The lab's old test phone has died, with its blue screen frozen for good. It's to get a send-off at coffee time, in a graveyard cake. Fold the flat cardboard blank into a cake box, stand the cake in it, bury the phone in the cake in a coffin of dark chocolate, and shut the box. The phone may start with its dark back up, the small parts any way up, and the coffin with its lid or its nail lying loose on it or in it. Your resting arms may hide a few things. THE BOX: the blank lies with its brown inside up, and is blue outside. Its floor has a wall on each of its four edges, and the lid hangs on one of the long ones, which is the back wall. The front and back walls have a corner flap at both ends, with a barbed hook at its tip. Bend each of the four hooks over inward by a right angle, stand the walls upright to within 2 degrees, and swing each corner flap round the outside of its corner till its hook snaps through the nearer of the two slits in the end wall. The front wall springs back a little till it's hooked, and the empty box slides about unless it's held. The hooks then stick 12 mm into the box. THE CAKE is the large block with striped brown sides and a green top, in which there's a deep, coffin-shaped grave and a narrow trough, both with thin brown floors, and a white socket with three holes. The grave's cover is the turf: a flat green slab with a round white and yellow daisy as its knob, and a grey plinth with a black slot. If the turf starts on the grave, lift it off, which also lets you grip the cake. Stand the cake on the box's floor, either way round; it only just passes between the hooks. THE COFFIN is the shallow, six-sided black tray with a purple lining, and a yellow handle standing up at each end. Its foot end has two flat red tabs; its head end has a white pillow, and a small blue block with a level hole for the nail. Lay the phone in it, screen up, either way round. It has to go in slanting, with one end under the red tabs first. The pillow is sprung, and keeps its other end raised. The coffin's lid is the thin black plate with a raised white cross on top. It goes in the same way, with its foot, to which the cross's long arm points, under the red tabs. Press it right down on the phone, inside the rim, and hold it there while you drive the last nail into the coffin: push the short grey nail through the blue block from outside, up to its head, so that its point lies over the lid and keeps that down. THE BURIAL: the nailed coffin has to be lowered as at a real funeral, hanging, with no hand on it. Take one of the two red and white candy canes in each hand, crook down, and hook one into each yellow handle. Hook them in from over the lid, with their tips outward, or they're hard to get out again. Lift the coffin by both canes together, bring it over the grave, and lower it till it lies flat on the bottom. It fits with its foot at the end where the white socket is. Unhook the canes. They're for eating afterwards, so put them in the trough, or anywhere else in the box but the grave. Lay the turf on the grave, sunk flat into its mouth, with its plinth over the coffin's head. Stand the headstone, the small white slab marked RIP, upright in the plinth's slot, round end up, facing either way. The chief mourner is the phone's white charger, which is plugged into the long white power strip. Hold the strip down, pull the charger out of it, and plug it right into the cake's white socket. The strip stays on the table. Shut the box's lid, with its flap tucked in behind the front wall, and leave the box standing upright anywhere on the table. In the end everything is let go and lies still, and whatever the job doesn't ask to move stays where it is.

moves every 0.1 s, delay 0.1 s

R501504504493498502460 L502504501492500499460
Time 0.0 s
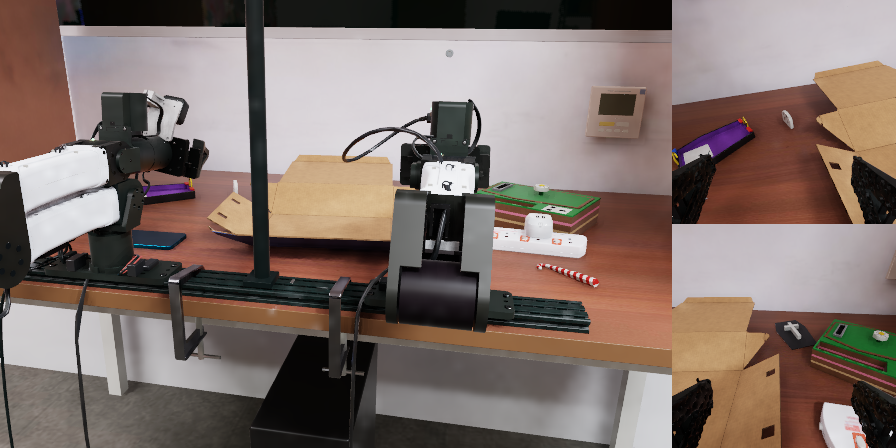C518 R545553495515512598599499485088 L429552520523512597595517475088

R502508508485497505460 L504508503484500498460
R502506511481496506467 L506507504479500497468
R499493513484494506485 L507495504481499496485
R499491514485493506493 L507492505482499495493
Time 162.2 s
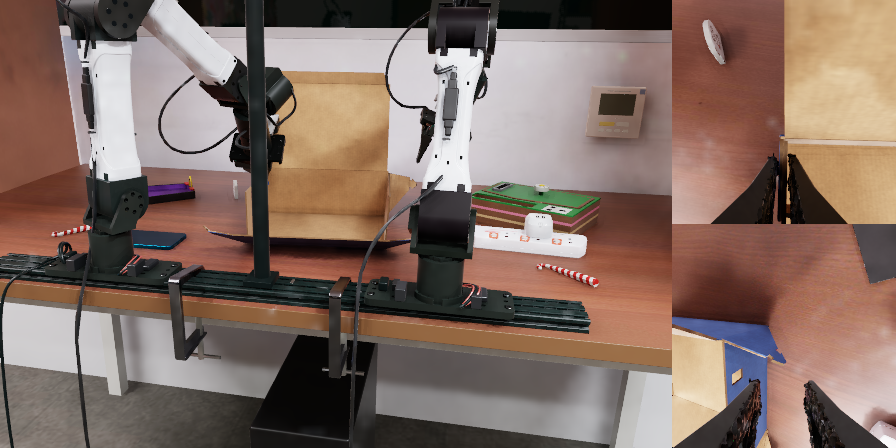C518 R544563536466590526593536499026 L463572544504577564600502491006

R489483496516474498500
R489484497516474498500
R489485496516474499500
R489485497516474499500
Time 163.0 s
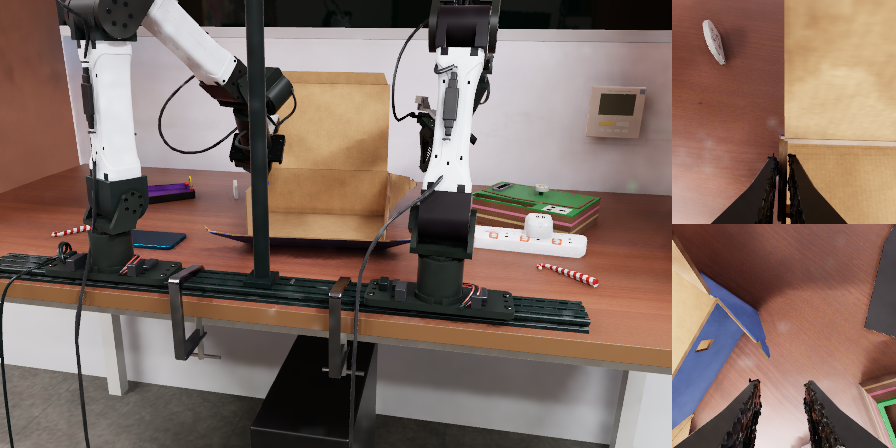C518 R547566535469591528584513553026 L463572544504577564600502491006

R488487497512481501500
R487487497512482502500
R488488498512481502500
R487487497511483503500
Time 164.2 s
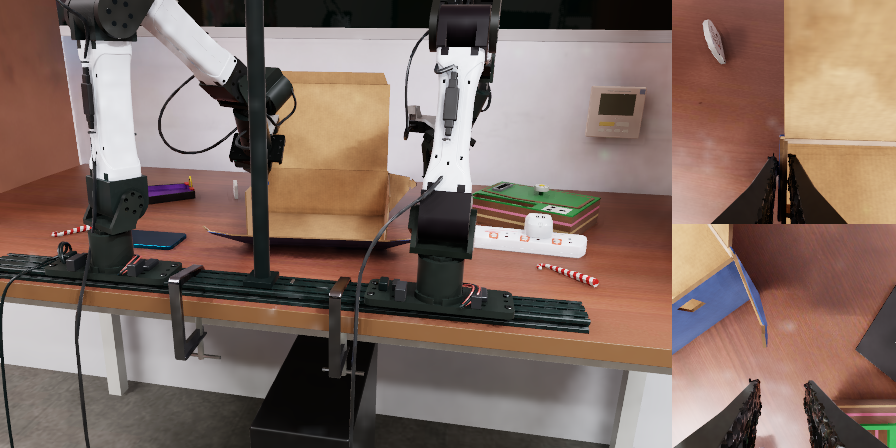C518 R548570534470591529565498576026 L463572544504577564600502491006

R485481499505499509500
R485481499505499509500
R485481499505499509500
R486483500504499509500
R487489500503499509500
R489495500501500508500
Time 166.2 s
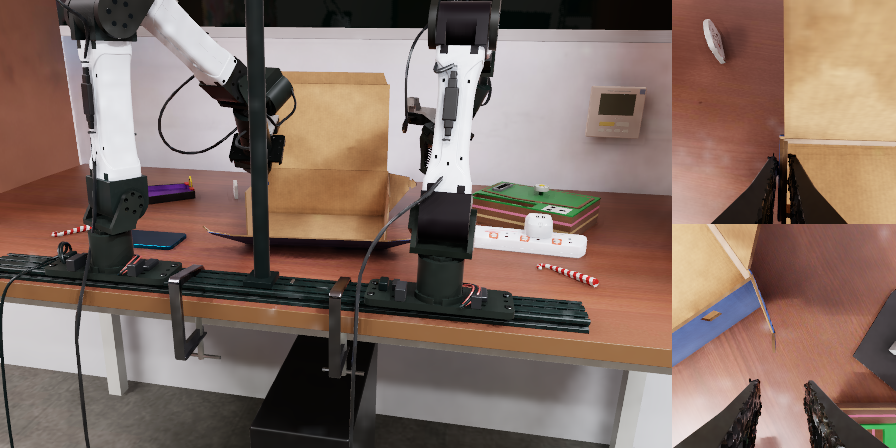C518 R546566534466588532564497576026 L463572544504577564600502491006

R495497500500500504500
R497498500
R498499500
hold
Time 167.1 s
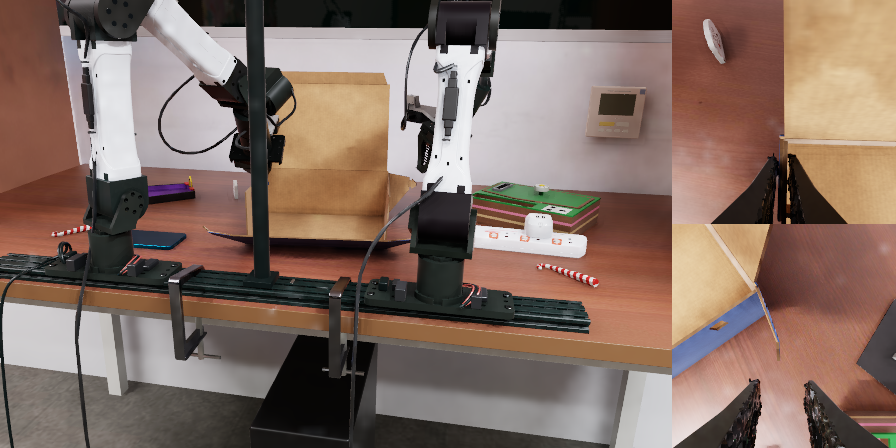C518 R544566535463587533565498576026 L463572544504577564600502491006

R491517503499503501500
R490517502498503500500
R489515501498502500500
R491514501498502500500
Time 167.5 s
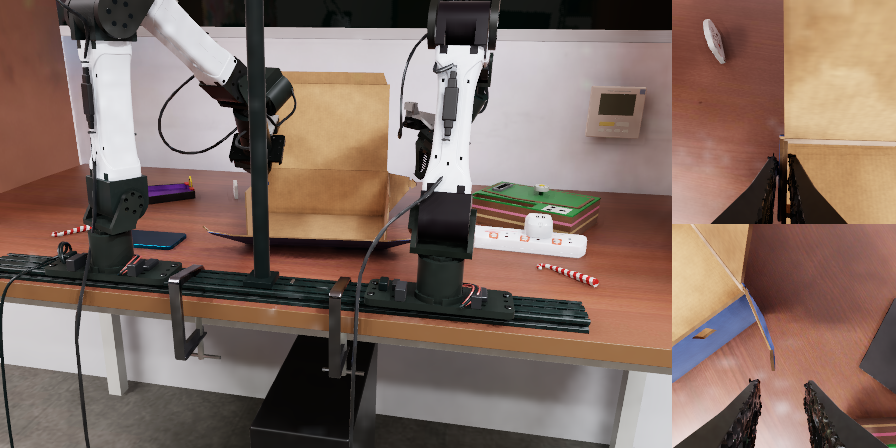C518 R543569536464586536568498573026 L463572544504577564600502491006

R495511500
R495511500497502499500
R494512501
R493514502
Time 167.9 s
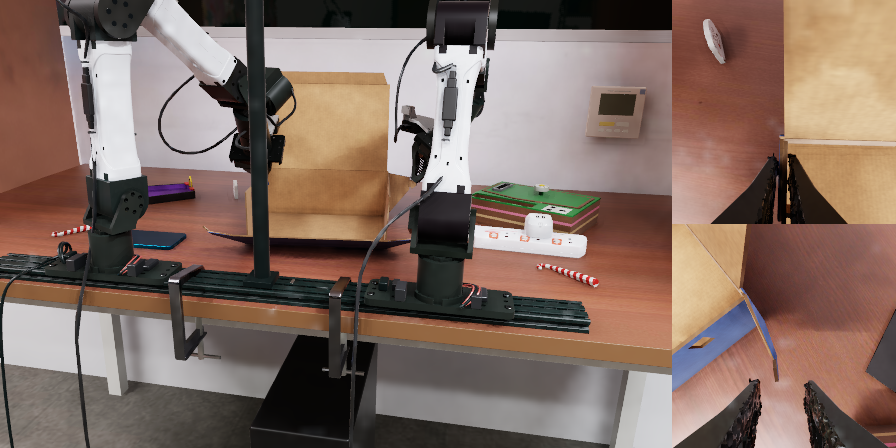C518 R542571536464586537570499572026 L463572544504577564600502491006

R495515501498501498500
R496515500497501498500
R498514498496501498500
R498511499497500498500
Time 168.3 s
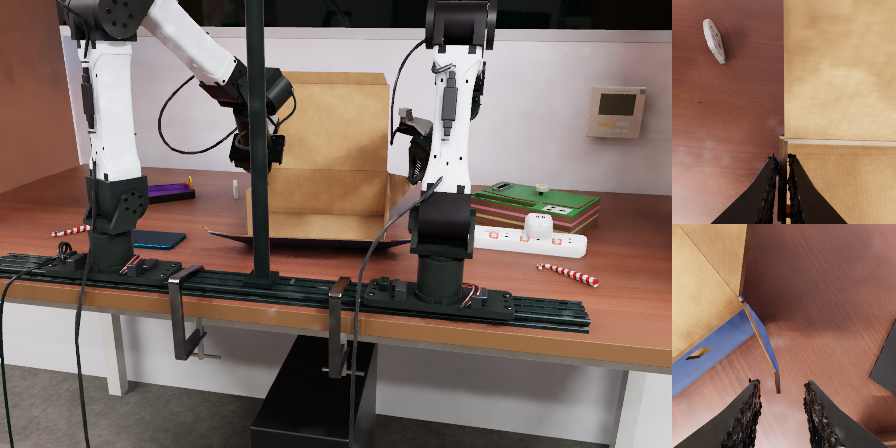C518 R541572537464585537570499571026 L463572544504577564600502491006

R499511499497500498500
R498511499497500498500
R498511499497500498500
R499511499497500498500
R499511499497500498500
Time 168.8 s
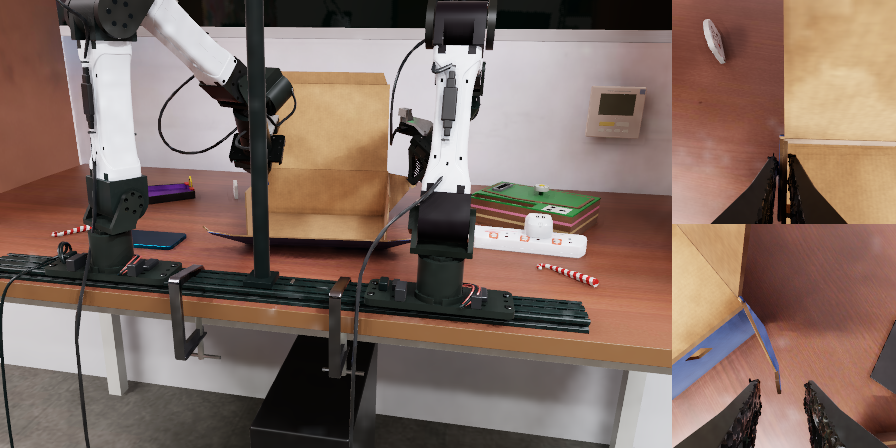C518 R541572537464585537571499571026 L463572544504577564600502491006

R499511499497499498500
R499511499497499498500
R499510499498499498500
R499510499497499498500
R498511499497499498500
R499510499498499498500
R499510499497499498500
R499510499497499498500
R499510499498499498500
R499510499498499498500
R498513499497499497500
R498515499496499497500
R498515499496499497500
R498514499496499497500
R499511499497500498500
R499509499
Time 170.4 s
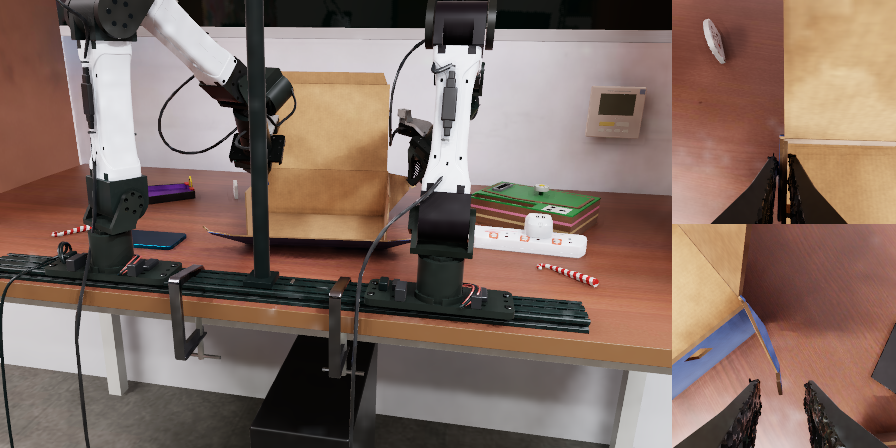C518 R540572537464586537571499571026 L463572544504577564600502491006

R499509499
R499509500
R499509499
R499509500
R499509500
R499509499
R499509499
R499509499
R499509499
R499509500
R499509500
R500508500
R500508500
R500508500
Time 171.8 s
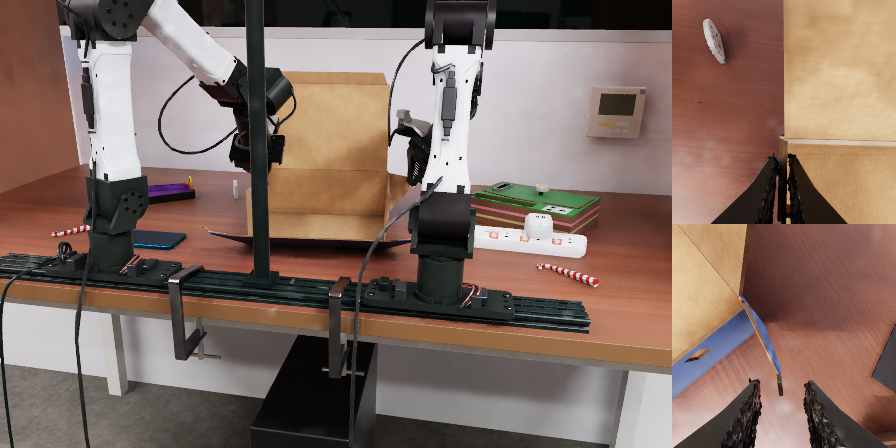C518 R540573537465586537571498571026 L463572544504577564600502491006

R500508500
R500508500
R500508500
R500506500
R499502500
R500500501
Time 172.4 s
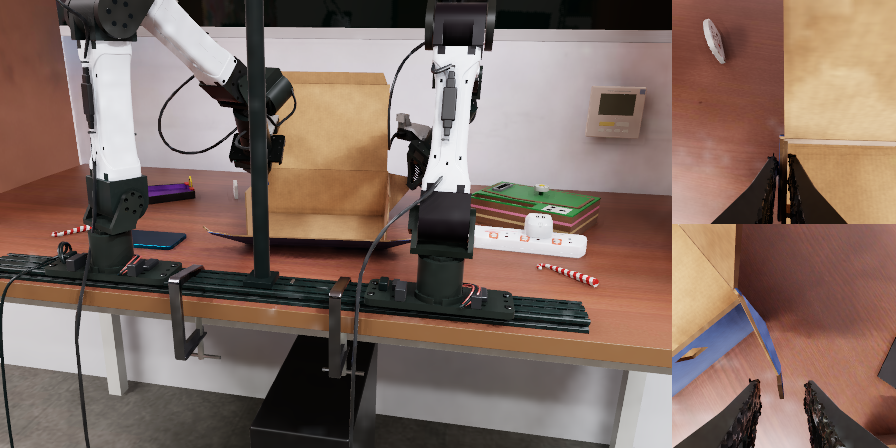C518 R540575537466587535571499571026 L463572544504577564600502491006

hold
hold
R500499501501500500474
R500499501501500500474
R500499500501500500493
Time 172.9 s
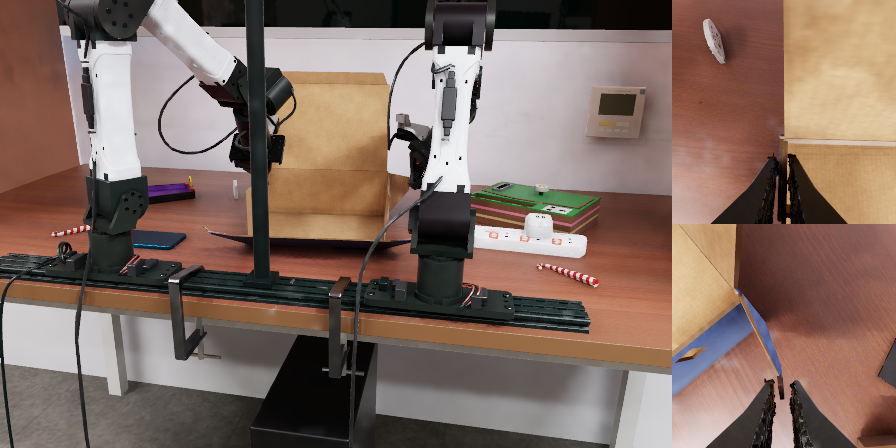C518 R540575537466587535571499571005 L463572544504577564600502491006

hold
hold
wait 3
R499500499500507501498
R498500499500515501498
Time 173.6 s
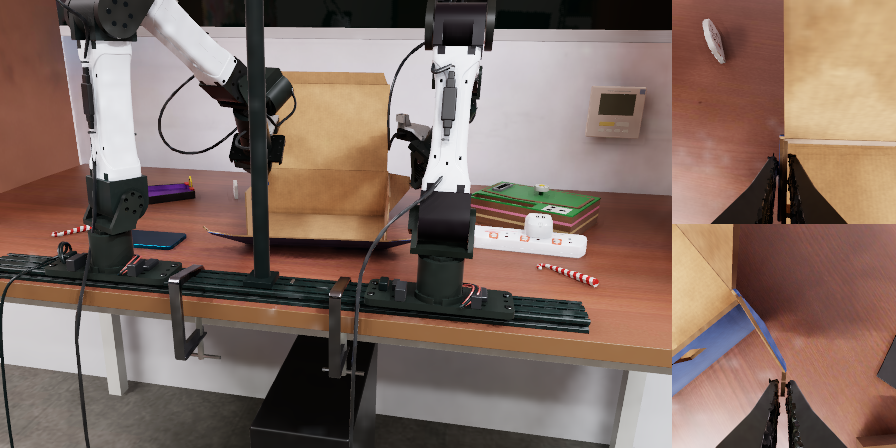C518 R540575537466587536571499570003 L463572544504577564600502491006

R497500497499521501499
R497500496498525500499
R497500496498526500499
R497500496498527500499
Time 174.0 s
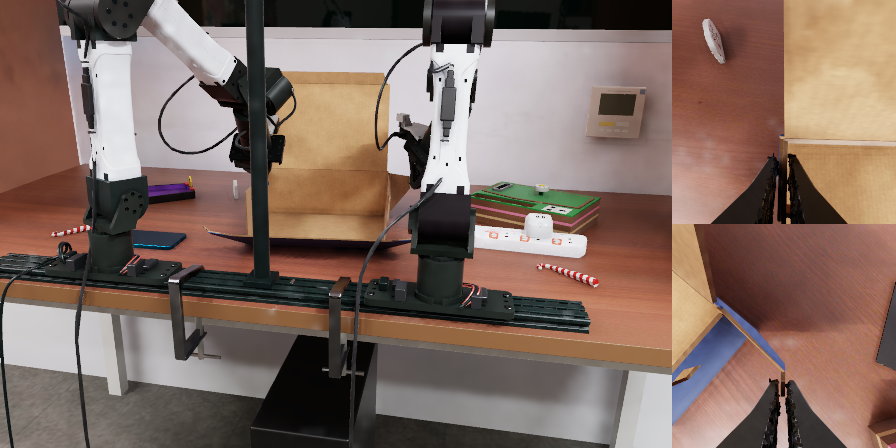C518 R540575537473586543584499554002 L463572544504577564600502491006

R497500496498527500499
R497500496498528500499
R497500496498528500499
R497500496498528500499
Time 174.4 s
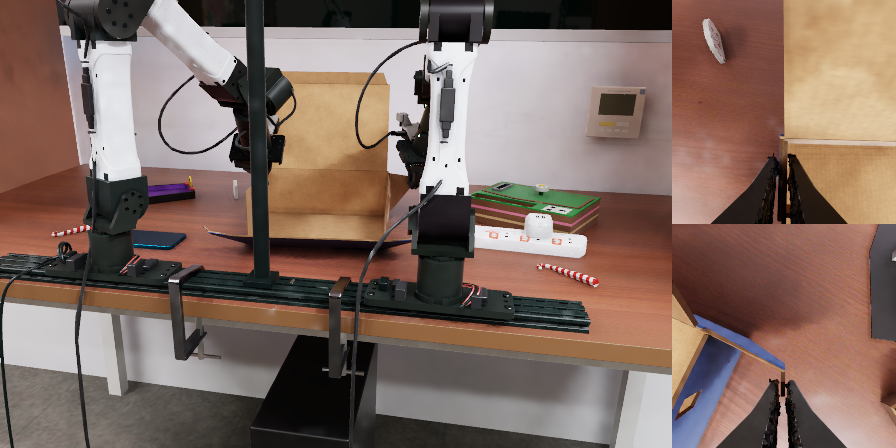C518 R538575537487586549597499526002 L463572544504577563600502491006

R498500496499528500499
R498500495499528500499
R498500495499528501499
R499500496499528501499
